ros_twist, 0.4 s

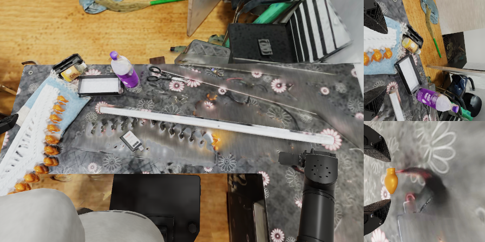R 217 -755 12, -12 -54 -83, 98 -22 -1, 71. L 382 437 254, 75 -34 -57, -40 -92 1, 92. Camera 194 -162 854, 26 1 -96, 4 -100 0

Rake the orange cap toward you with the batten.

right_twist: {linear: {x: 0.000, y: -0.001, z: 0.002}, angular: {x: -0.01, y: -0.02, z: 0.01}}
right_gripper: {position: 0.031}
left_twist: {linear: {x: 0.000, y: 0.000, z: 0.000}, angular: {x: 0.00, y: 0.00, z: 0.00}}
left_gripper: {position: 0.092}
